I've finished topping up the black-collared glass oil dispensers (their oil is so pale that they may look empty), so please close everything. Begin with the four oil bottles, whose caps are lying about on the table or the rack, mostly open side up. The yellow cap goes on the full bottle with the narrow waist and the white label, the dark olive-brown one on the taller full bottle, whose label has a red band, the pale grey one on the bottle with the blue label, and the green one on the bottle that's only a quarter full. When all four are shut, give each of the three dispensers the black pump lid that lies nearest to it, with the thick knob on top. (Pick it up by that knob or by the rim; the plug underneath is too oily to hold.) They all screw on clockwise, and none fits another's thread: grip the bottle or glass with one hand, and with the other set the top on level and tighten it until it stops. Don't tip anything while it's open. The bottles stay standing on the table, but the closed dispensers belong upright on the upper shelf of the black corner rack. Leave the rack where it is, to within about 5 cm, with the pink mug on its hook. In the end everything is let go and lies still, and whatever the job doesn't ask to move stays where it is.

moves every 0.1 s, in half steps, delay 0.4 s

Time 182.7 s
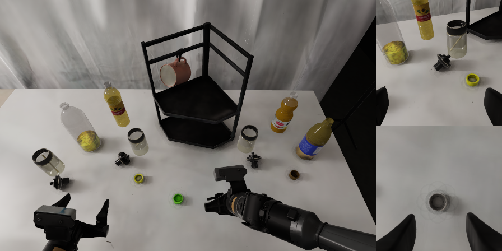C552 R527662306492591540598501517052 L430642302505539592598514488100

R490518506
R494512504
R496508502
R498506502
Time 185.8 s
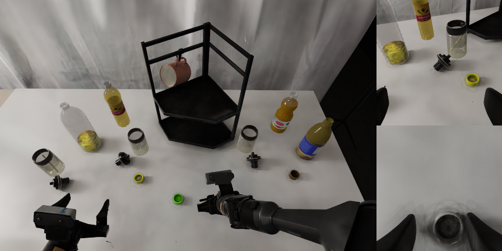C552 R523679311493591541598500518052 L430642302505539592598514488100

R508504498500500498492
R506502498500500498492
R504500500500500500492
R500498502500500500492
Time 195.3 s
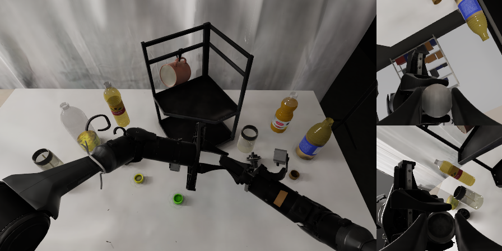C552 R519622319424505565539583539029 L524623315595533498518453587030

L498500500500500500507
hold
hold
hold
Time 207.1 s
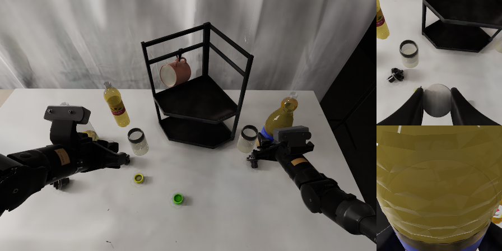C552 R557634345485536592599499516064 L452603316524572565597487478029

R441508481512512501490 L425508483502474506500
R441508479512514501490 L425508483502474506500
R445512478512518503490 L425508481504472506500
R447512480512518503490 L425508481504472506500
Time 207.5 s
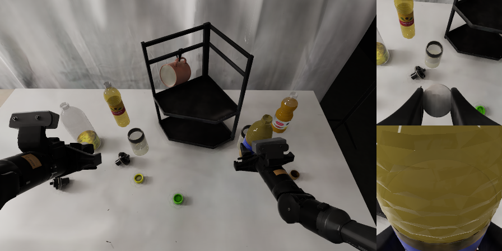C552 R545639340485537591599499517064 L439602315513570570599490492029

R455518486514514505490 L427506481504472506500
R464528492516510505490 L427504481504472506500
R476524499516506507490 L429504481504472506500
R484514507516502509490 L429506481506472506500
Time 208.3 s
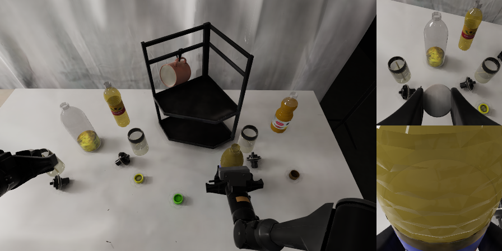C552 R530659332496539592600496505064 L411600310481563575597498526029

R488490503506496504490 L460502492506484502500
R490494500504496504490 L456504490506484502500
R492490502504496504490 L470508495504490498500
R492490500504496504490 L474508495504492498500
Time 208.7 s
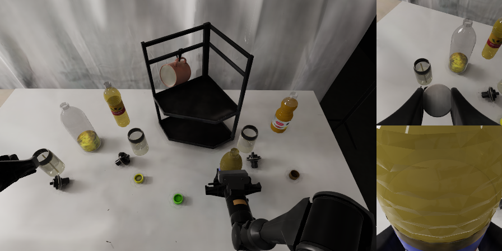C552 R530664331497540592600497505064 L400600307468560574592501539029

R492488500504496504490 L474508497504492498500
R492490498502496502490 L476510497504492496500
R494490498 L476510497504492496500
R494492498500496502490 L478510497504494496500
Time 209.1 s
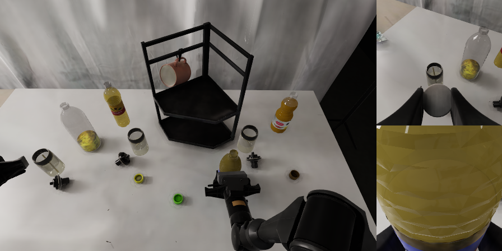C552 R530666331496541591600497505064 L394598305461556573589503546029

R494496496 L478510497504494496500
R494498494 L478510499504494496500
R494500494498496502490 L484512499502496496500
R494500496 L488512501
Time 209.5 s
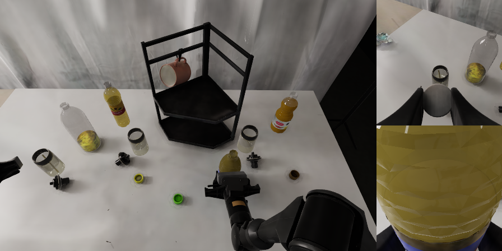C552 R530666331496542591600497506064 L391598304457555572587503549029

R494500496 L492512502
R494500496 L494512502502498494500
R494498496 L496512502502498494500
R494500494 L496512502502498494500
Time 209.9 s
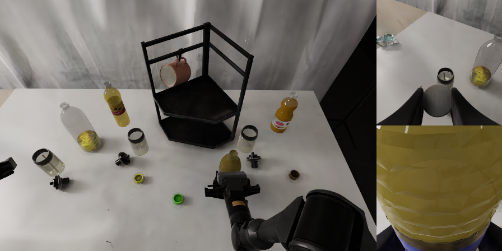C552 R530666331496542591600497506064 L388598303455553571585503552029

R494500494 L496508502
R496500496 L498504502
R498500496
hold
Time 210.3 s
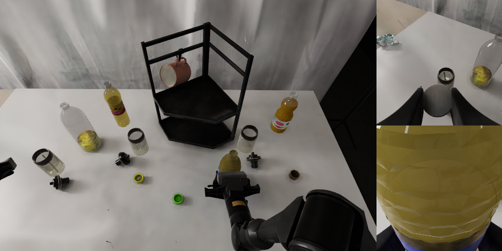C552 R530666331496542591600497506064 L388599303455554571585503552029

hold
hold
L516504505498506498500
L533506511494512496500
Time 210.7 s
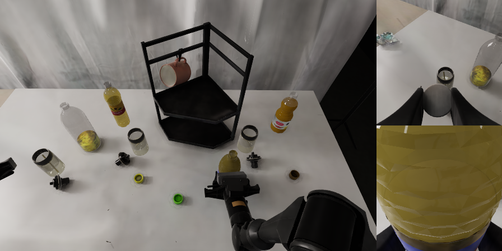C552 R529666331495542591600498507064 L387599303455554571585501552029

L557510517490520494500
L575514521486526493500
L585510518486530493500
L587506516486530493500
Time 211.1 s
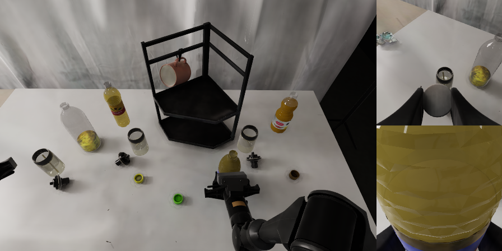C552 R529666330494542590600498507064 L388600304457554572586500551029

L589504512488532493500
L587504512488532493500
L587504510488532495500
L585506510488532495500
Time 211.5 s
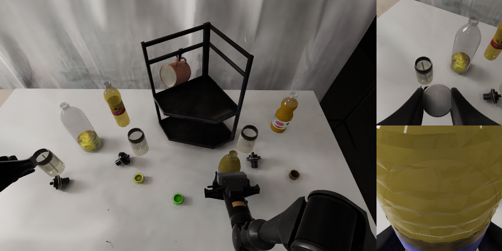C552 R529666330494542590600498507064 L400603308471562573592498538029

L583508510488530495500
L581508510488530493500
L581508510488528495500
L581508510488528495500
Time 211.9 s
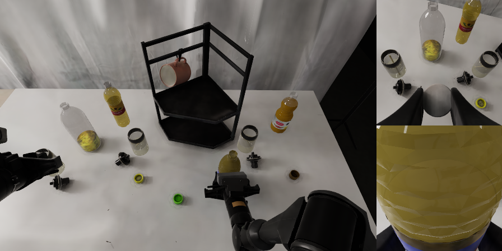C552 R529667330494542590600498507064 L415605311489568573598495520029

L578506509488526497500
L576506509490524498500
L578504509490522500500
L577504511492520502500
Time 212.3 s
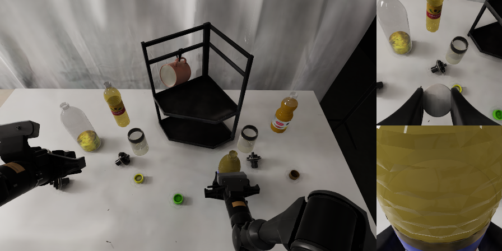C552 R529667330494542590600498507064 L430608313505573568599490503029

L577502511494518502500
L577502511496518502500
L579500511498518502500
L581500512500516502500
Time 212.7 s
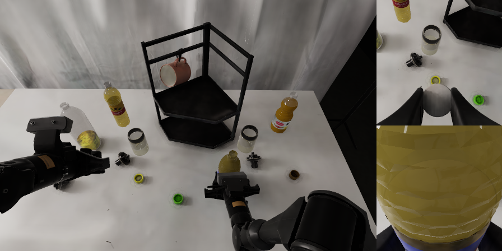C552 R529667330494542590600498507064 L444610315517577561599487489029

L583498510502514504500
L583498510502514504500
L580498508504512502500
L580498508504512502500
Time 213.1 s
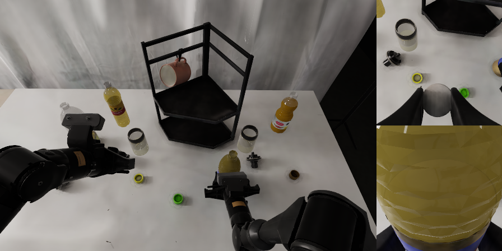C552 R529667330494542590600498507064 L458613315523581554597487479029

L582500506504512502500
L582498506506512504500
L582498504508510504500
L582498504508510504500
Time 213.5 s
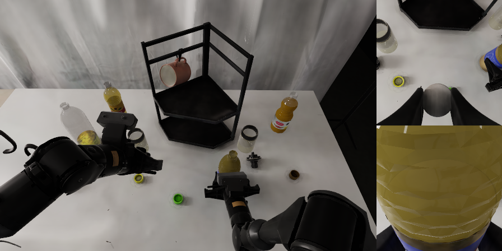C552 R529667330494542590600498507064 L472616316525583550595488472029

L582500504508508504500
L584498504510508502500
L584498504512508501500
L584496502512508501500
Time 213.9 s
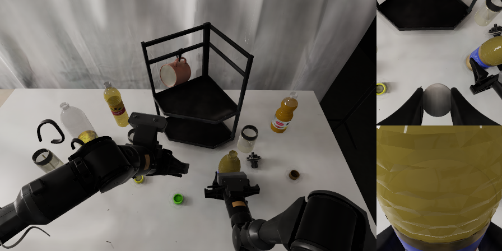C552 R529667330494542590600498507064 L485619316526583548593490466029

L584498502514508501500
L582498500514506501500
L556492502512504501500
L550492502512504499500
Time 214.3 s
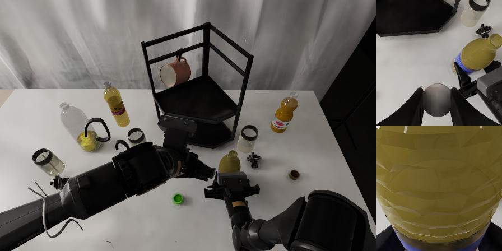C552 R529667330494542590600498507064 L499621316526583549592493462029

L546492504512504499500
L548492504512504499500
L536490504510504500500
L530490507508502498500
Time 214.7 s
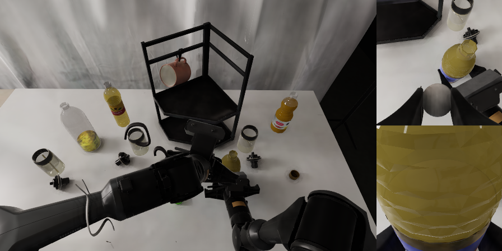C552 R529667330494542590600498507064 L511624316527581552591497458029

L525490511508502498500
L525490513508502498500
L523490511508504498500
L520490509508504498500
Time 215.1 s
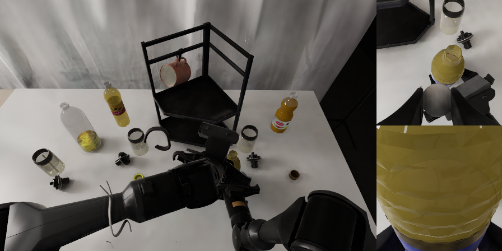C552 R529667330494542590600498507064 L517626316527580554590499457029

L520488509508502498500
L521488511508502498500
L518488509508502498500
L512486505506502498500
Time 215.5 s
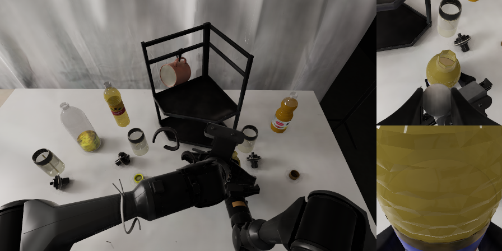C552 R529667330494542590600498507064 L521627317527579554590499457029

L508482504506502500500
L506480504506502500500
L504482502506502500500
L502484502
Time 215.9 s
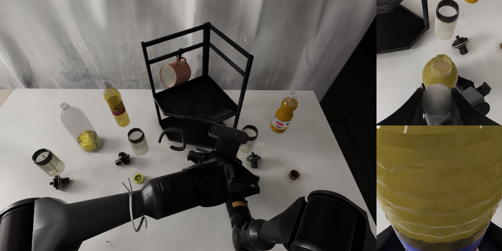C552 R529667330494542590600498507064 L523629319527579555590499456029

L500486502
L498490502
L498494500
L498496500
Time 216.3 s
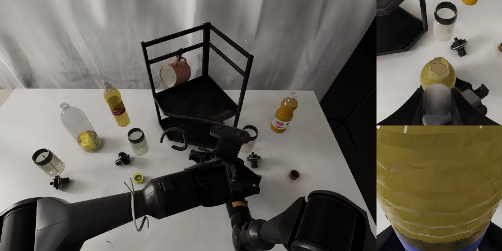C552 R529667330494542590600498507064 L524628319528578556590499456029

hold
hold
hold
L509502518
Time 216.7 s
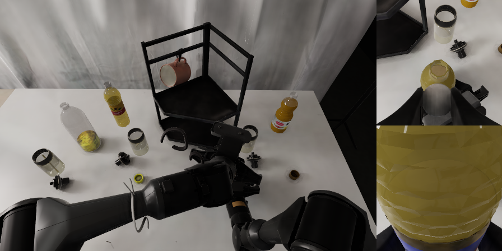C552 R529667330494542590600498507064 L524627319528578557590500456029

L519506533
L526512547
L528520551
L522520535
L515520519
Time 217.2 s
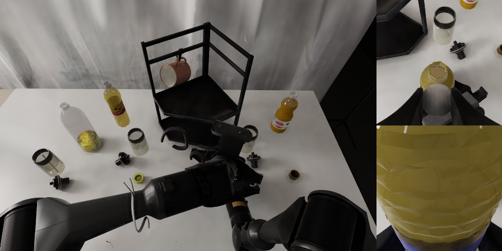C552 R529667330494542590600498507064 L525626320529577557590500455029

L508522508
L508522502
L506526502
L502532502
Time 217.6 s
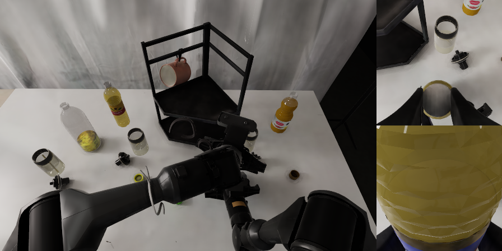C552 R529667330494542590600498507064 L528627327527577558590501456029

L502534502
L502536504
L502534504
L500534504
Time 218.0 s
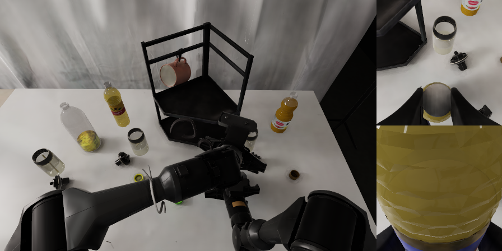C552 R529667330494542590600498507064 L529629327528577557589500455029

L500534502
R498500500500484498490 L502532500498516500500
R496500500500466498490 L502526498498534500500
R494500500500454500490 L504516498500546500500
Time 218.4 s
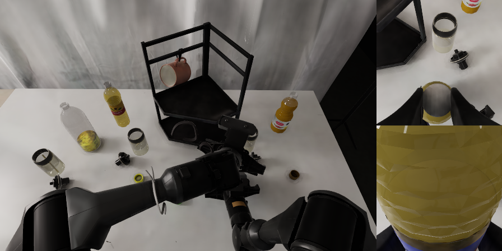C552 R529667330494542590600498507064 L529631328528577558589500455029

R492498500502448500490 L504512496498550500500
R490498498502446500490 L504510496498552500500
R488500497502446500490 L502512494498552500500
R490500496502446500490 L502512492500550500500
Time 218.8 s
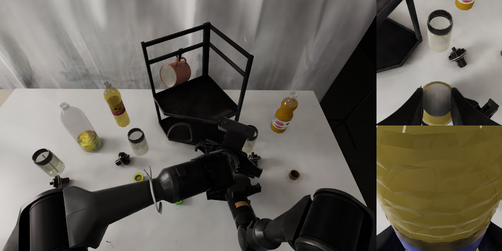C552 R529667330485543589598498517064 L529634328534577555584501446029

R490498494502446500490 L502512494500550500500
R492498494500446500490 L502512494498550500500
R492500494500446500490 L500512492498550502500
R490500494500446500490 L500514492498552502500
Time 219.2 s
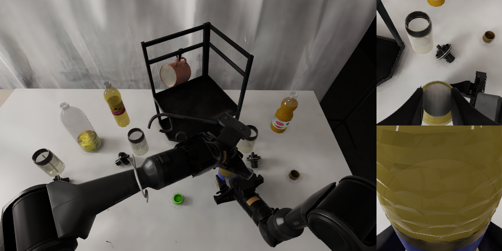C552 R528667331461543581590498544064 L530634328548577542565501424029

R490500496500446502490 L500514494500552502500
R492500496500446502490 L502512494500554502500
R492498494500446500490 L502514492500556504500
R494498492502446500490 L499514488502558504500
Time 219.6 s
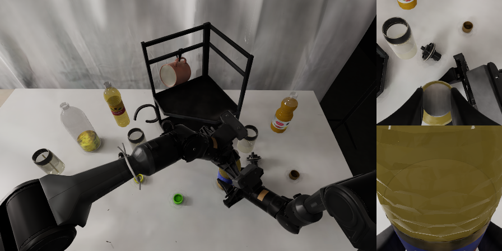C552 R526667330439543567573498568064 L531634327558577527542500409029

R494500490502444500490 L497512488502560504500
R496498490500444502490 L497512488500558504500
R498498490500446502490 L497512488500558504500
R497498488500460502490 L495512486500544502500
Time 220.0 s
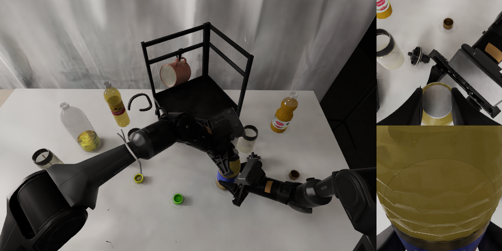C552 R525667329423543547551498586064 L531634327563577511517500401030

R500498490498478502490 L495512488500526502500
R500498494498492504490 L496512492498512500500
L498512496498506500500
L498512496
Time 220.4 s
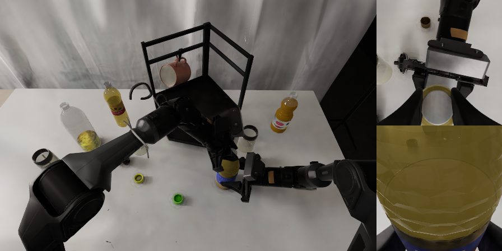C552 R524667329413543524525497597064 L532634326563577493489501401030

L498512496
L498512498
L496510498
L496510498
